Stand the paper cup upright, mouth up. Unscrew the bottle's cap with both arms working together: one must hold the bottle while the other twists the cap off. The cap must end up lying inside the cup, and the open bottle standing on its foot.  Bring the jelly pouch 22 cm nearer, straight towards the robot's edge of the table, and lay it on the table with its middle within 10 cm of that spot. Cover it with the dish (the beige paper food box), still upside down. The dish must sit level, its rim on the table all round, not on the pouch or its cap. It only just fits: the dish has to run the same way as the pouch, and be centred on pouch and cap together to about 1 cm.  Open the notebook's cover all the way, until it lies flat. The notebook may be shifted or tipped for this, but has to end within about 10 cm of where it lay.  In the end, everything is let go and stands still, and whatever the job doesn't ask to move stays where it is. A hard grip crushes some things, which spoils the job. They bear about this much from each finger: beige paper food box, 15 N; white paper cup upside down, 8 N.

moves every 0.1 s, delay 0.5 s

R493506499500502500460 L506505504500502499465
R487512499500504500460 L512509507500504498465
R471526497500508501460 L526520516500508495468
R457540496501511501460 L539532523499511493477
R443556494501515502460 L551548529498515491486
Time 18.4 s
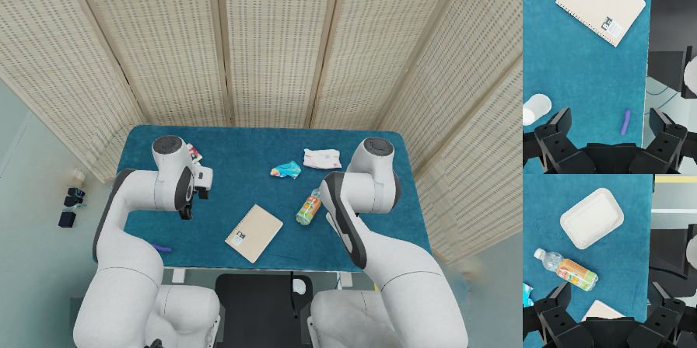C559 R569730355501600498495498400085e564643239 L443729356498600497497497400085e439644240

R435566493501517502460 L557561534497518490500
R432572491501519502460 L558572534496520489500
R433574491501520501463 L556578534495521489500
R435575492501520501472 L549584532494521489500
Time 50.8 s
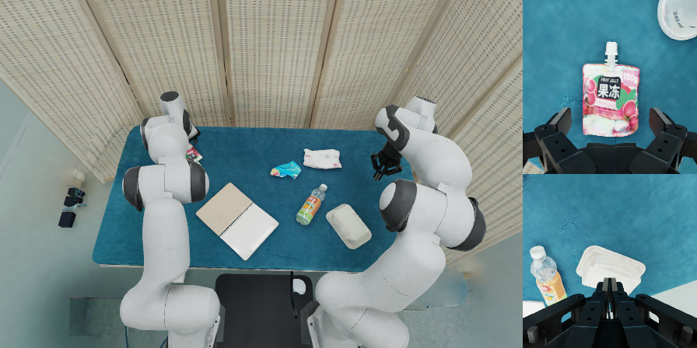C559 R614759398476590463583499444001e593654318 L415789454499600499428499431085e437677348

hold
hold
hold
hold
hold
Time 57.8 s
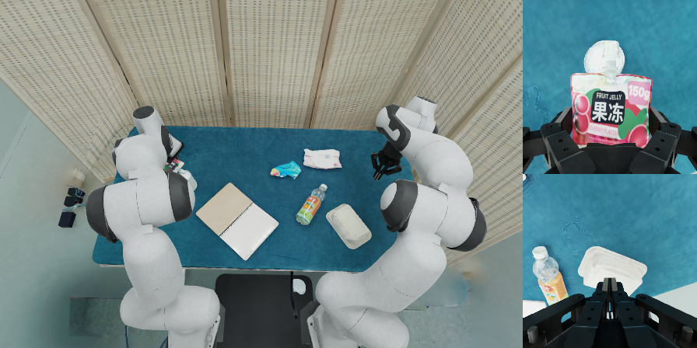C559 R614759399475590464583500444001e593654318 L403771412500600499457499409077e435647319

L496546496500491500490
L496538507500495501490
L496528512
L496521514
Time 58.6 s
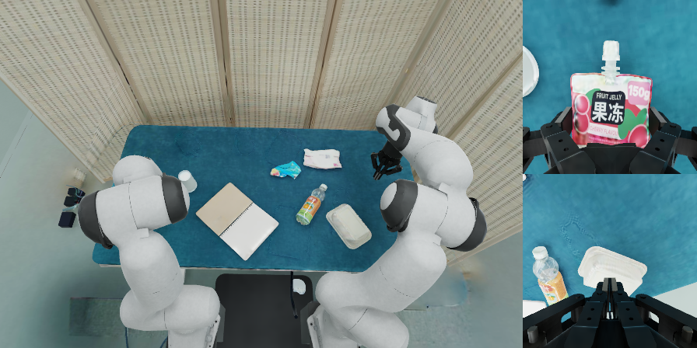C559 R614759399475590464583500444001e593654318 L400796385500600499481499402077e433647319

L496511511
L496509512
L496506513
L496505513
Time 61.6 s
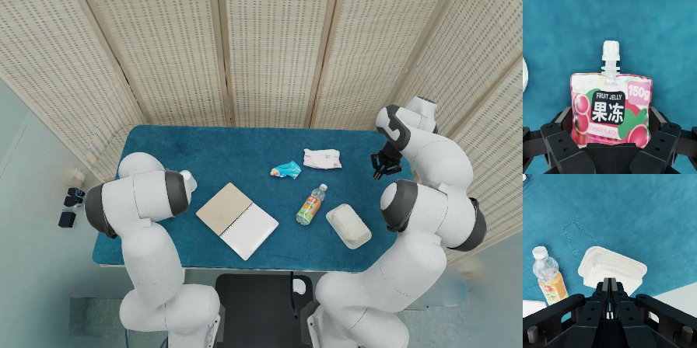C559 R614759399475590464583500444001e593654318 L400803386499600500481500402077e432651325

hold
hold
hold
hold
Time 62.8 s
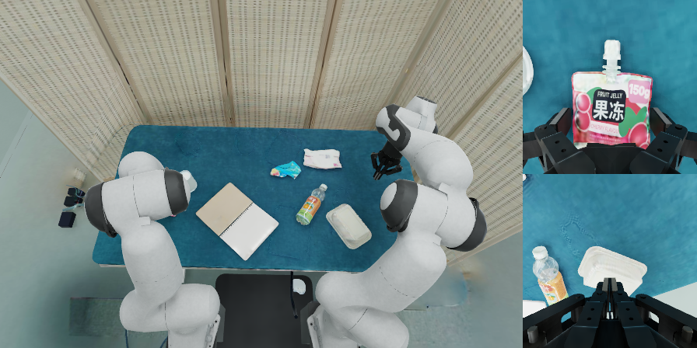C559 R613759399475590464583500444001e593654318 L400803388500600501481501402085e432651325

L563435492498506494500
L584454487497508493500
L596474482496509492500
L600486480495510492500
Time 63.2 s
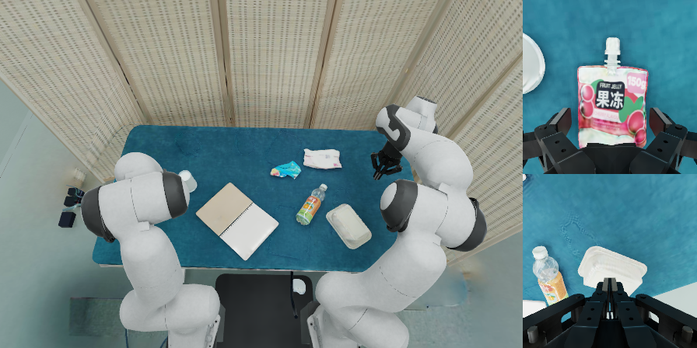C559 R613759399475590464583500444001e593654318 L399793390500600500480500402085e433647318

L599491480495510492500
L597492482495510492500
L594491483495510492500
L593491484495509492500
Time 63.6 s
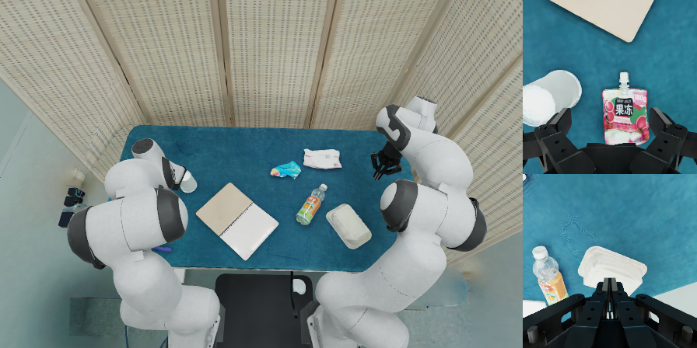C559 R613759399475590464583500444001e593654318 L418776392507600499471501404085e436640305

L592490485495509492500
L591490488494510492500
L590491490494510492500
L590494492493510493500
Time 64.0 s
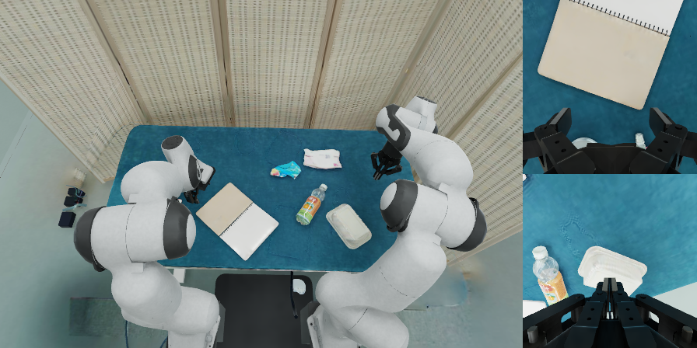C559 R613759399475590464583500444001e593654318 L449775389515599494459501409085e441639301

L590498494493510494500
L590501495492511494500
L591503496492510494500
L591503496491510494500
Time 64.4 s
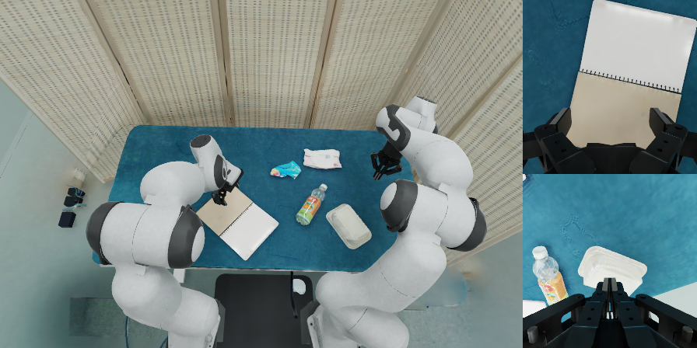C559 R613759399475590464583500444001e593654318 L478772386523597488449502414085e446639302

L591504497491510495500
L591504497491510495500
L591505497491510496500
L592506497491510496500
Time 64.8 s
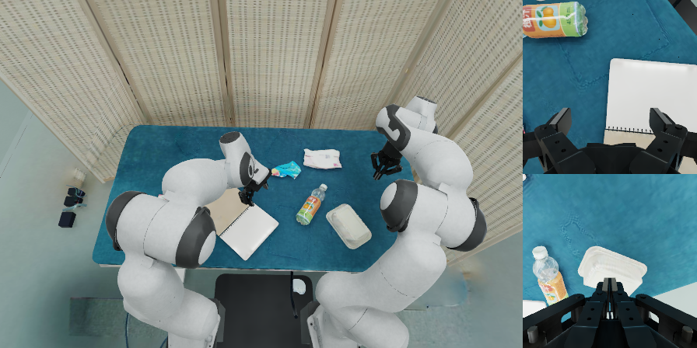C559 R613759399475590464583500444001e593654318 L506770383529594480438503421085e453642306

L592508497491511496500
L593509497491511496500
L592512496490511497500
L592515496490511497500
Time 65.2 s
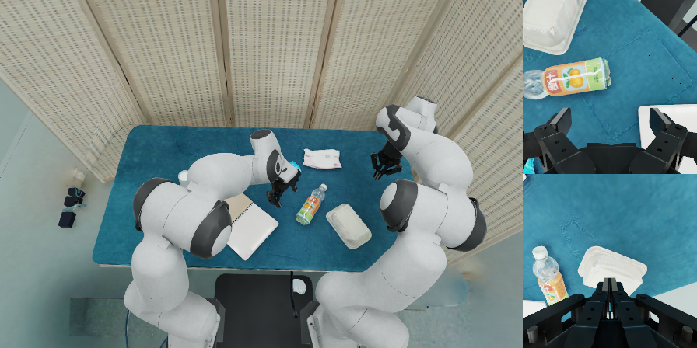C559 R613759399475590464583500444001e593654318 L534770380533590470429502429085e461648315

L582520495492510499500
L573524494493509500500
L554523496495507501500
L538519498496506502500
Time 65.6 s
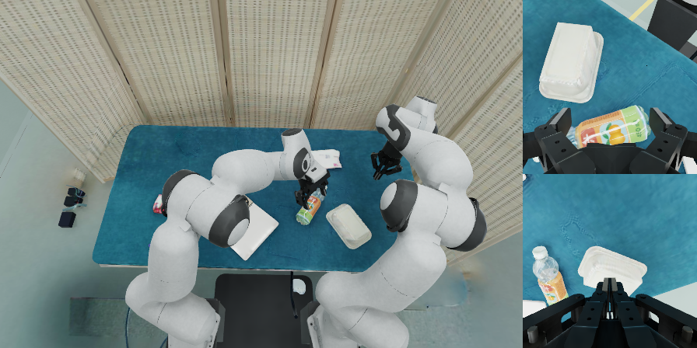C559 R613759399475590464583500444001e593654318 L562771377535584459421503438085e471659324

L521512502498504503500
L509505504499502504500
L502501504500501505500
L499499502501501505500
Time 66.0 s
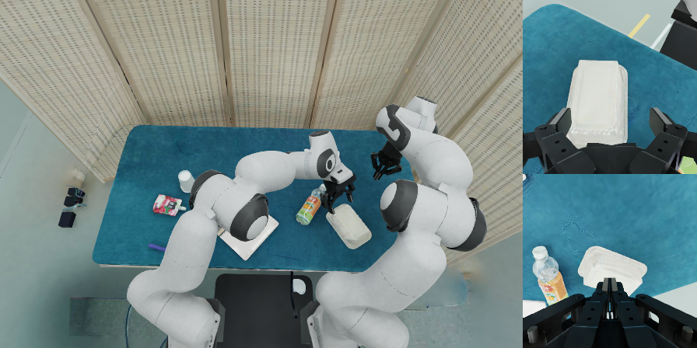C559 R613759399475590464583500444001e593654318 L585776372535579449416503446085e481673332

L498499500501501505500
L498500499501501506500
L497501498501501506500
L497501498501501506500
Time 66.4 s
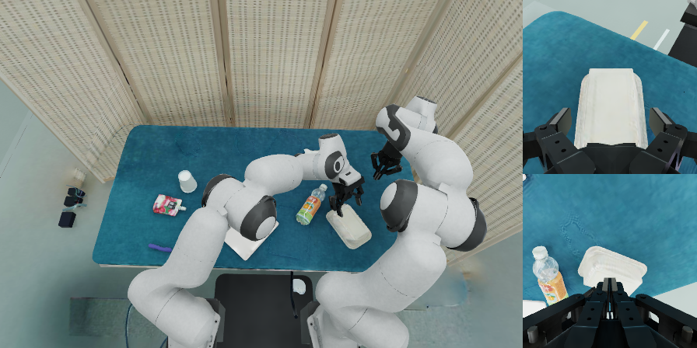C559 R613759399475590464583500444001e593654318 L591779373535577446415503448085e485681335

L498501498501501505500
L498501498501501505500
L498501498501501505500
L498501498501501505500
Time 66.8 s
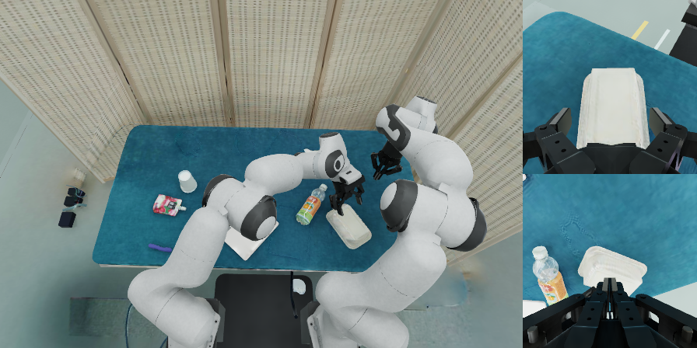C559 R613759399475590464583500444001e593654318 L591779373535577447415503448085e486681335

L498501498501501505500
L499501498501501505500
L500501499501500503500
hold
L499502501
L498502501
L498502502
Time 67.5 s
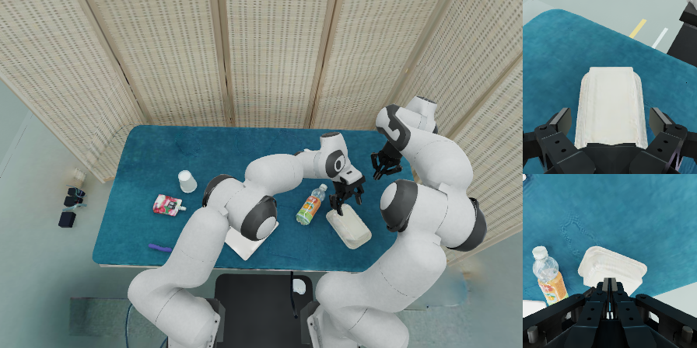C559 R613759399475590464583500444001e593654318 L590779373532578447414501449085e486681335

L498502501
L498501501
L499501501
L499501501
L499501501
L499501501
L502507497
L506513493500501501500
L510519488
L513524486
L513523488
L513521491
L511516496
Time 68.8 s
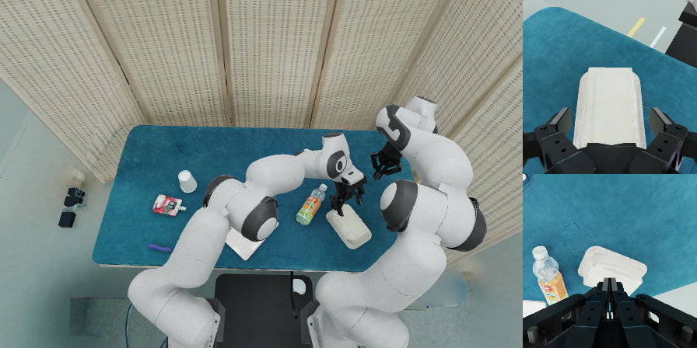C559 R613759399475590464583500444001e593654318 L591779372531579447414499449085e487682334

L509512498
L508509500502498499500
L507508500502498499500
L507508499502498499500
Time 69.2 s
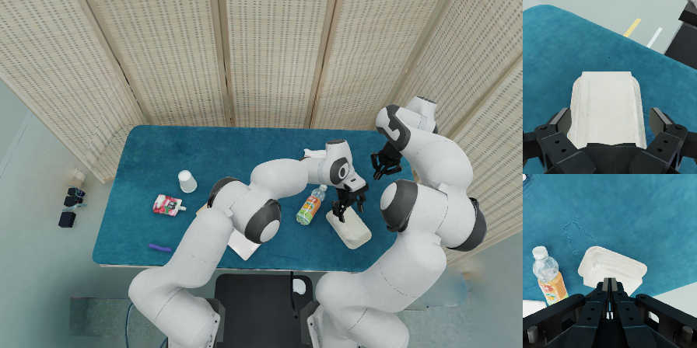C559 R613759399475590464583500444001e593654318 L593786366529578445413497451085e489685334

L506508498
L505507499
L504505500
L503503501
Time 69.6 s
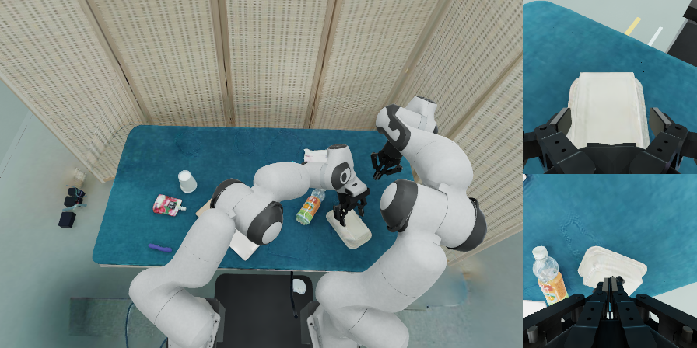C559 R613759399475590464583500444001e593654318 L594789365529578445413497450085e490687334

L503502501
L502501500
L502501499
L502501499
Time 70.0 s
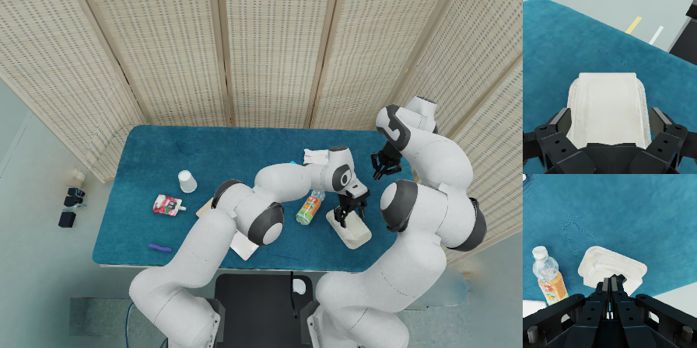C559 R613759399475590464583500444001e593654318 L595790364529579445413497450085e491687334

hold
hold
hold
hold
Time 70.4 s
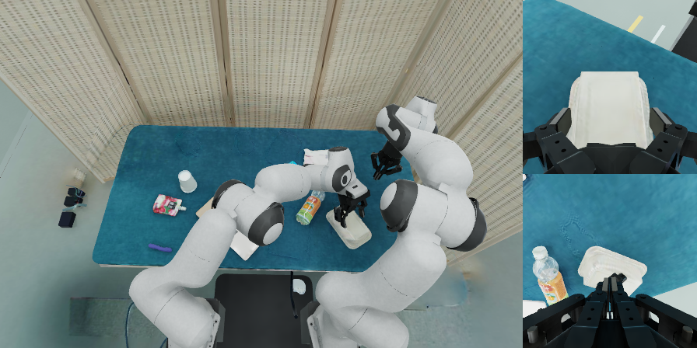C559 R613759399475590464583500444001e593654318 L595791365529579446414498450085e491687334

hold
L499500498
L499499498
L499498499
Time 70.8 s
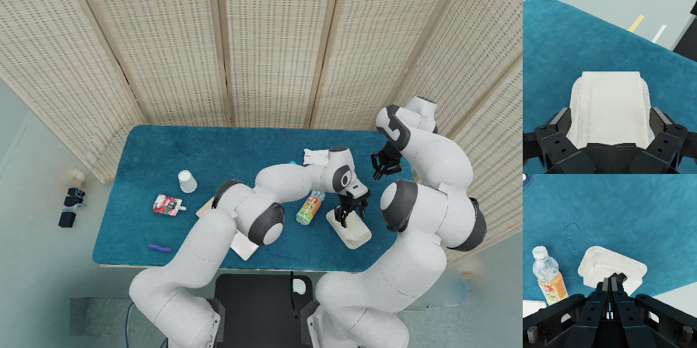C559 R613759399475590464583500444001e593654318 L596791365530579447414498450085e491687333

L499497499
L499497500
L499497500
L499497500500500499495
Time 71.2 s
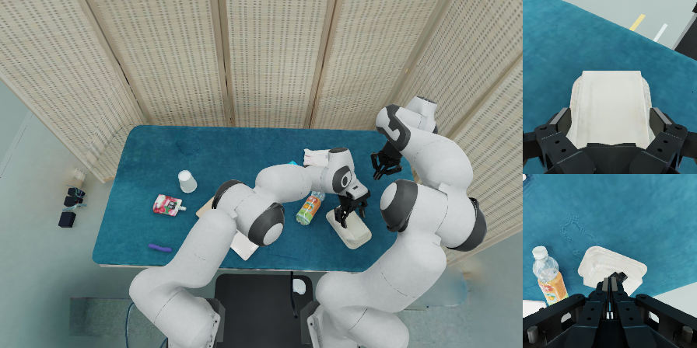C559 R613759399475590464583500444001e593654318 L596792364530579447414499449085e491687333

L499497500500500499495
L499497499
L499497499
L499500499
L499502499
L499505500
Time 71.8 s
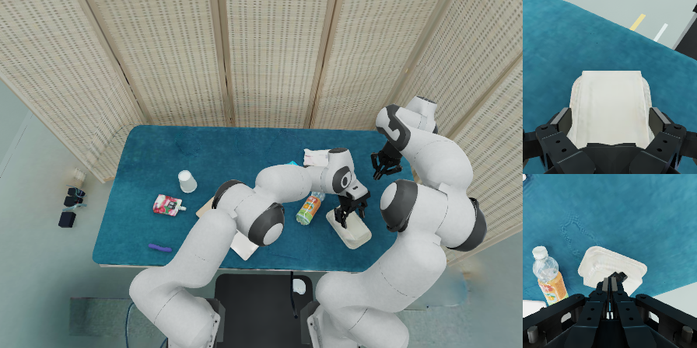C559 R613759399475590464583500444001e593654318 L596792365530579447414499449080e491687333

L499507500
L499509500
L500510500
L500509500
L499509500
L499509500
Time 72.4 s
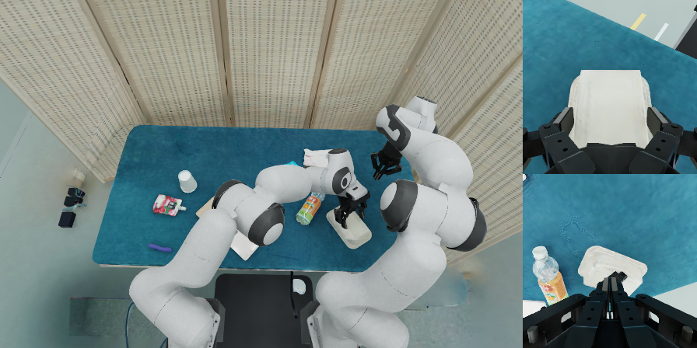C559 R613759399475590464583500444001e593654318 L596793364530579447414499449080e491687333

L499509500
L499503500
L499497500
L499490500
L499483500
L499469500
L499456501
L498452500
L495453499
L491465496497501501500
L489477495497501502500
L489486494497501502500
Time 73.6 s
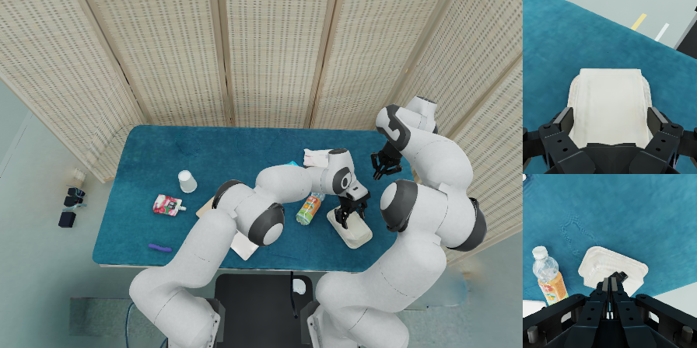C559 R613759399475590464583500444001e593654318 L597790365531580448414500449080e491686333

L490490494497502502500
L490491494497502501500
L491489495497502501500
L492489495497502501500
